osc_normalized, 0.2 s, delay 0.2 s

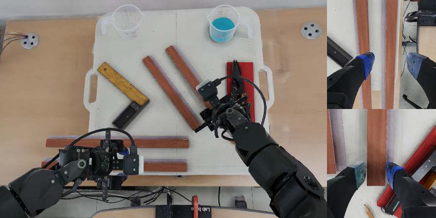R 373 -88 34, 40 15 -90, 55 -83 10, 24. L 206 146 121, 9 -35 -93, -99 1 -10, 44. Camera 134 -7 887, 27 7 -96, 1 -100 -7

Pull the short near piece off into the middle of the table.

[0.002, 0.001, -0.019, 0.000, 0.000, 0.000, 1.00, 0.000, 0.000, 0.000, 0.000, 0.000, 0.000, 0.06]
